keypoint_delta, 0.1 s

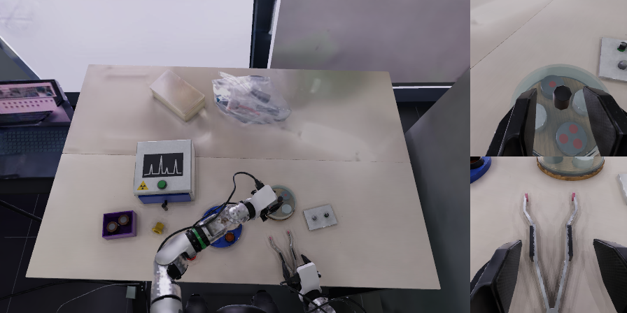R 174 949 120, -28 47 84, 95 1 31, 57. L 130 908 298, 78 43 46, 51 -1 -86, 36. Camera 985, 0 90 43, 100 0 0

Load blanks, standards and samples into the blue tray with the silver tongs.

R498505501496500497504500501 L500500500502500496497500504
